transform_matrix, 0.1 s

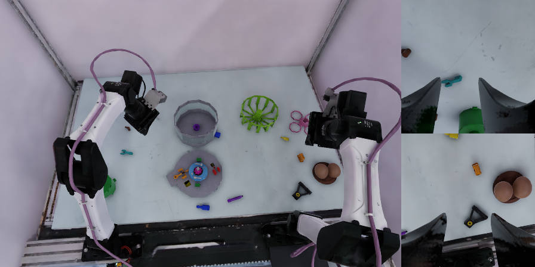R 251 -384 215, 49 -12 -86, -23 -97 0, 51. L 406 207 120, 19 -19 -96, -75 -66 -2, 44. Camera -91 5 923, 49 -2 -87, -7 -100 -1
right matrix: 0.838 -0.232 0.493 0.251 -0.199 -0.973 -0.119 -0.384 0.508 0.001 -0.862 0.215; gripper: 0.051
left matrix: 0.634 -0.751 0.187 0.406 -0.727 -0.661 -0.187 0.207 0.264 -0.018 -0.964 0.120; gripper: 0.044

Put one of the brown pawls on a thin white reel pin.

right matrix: 0.839 -0.232 0.492 0.251 -0.199 -0.973 -0.119 -0.384 0.506 0.002 -0.863 0.215; gripper: 0.052
left matrix: 0.637 -0.749 0.180 0.424 -0.721 -0.662 -0.205 0.230 0.272 0.001 -0.962 0.127; gripper: 0.042
